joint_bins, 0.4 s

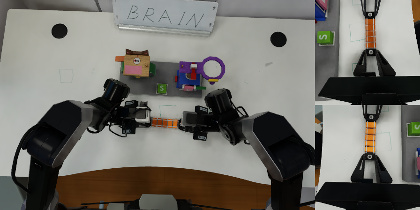R joints 27 127 -47 -20 35 -52, 292 -72 19, 2 69 -72, 100 -6 -3, 29. L joints -27 131 -56 -11 -38 58, 299 55 17, -6 -70 -71, -100 5 3, 30. Camera 195 14 951, 17 1 -99, 3 -100 0

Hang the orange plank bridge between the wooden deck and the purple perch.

129 116 123 143 126 129 0 127 118 125 139 128 127 0
